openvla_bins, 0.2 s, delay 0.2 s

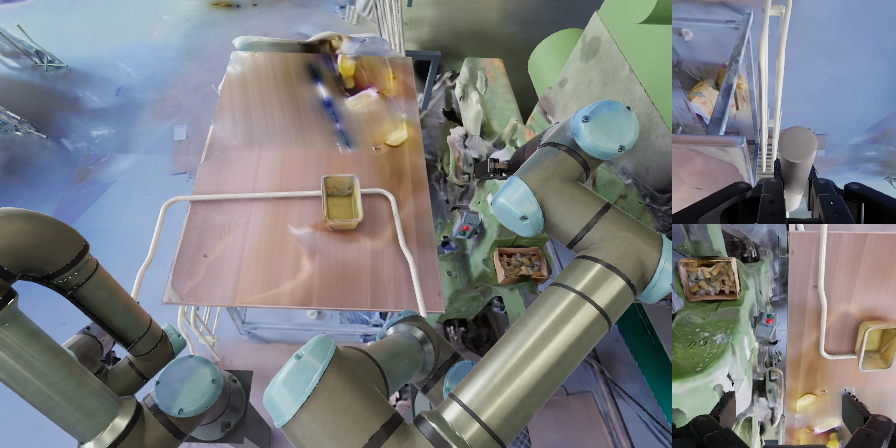R 340 -93 820, -1 9 100, -100 -4 -1, 88. L -548 225 1083, -4 -21 98, -100 1 -3, 18. Camera 1084, 2 -56 -83

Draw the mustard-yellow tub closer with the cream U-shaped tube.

128 128 128 128 128 128 255 128 136 123 128 128 128 0
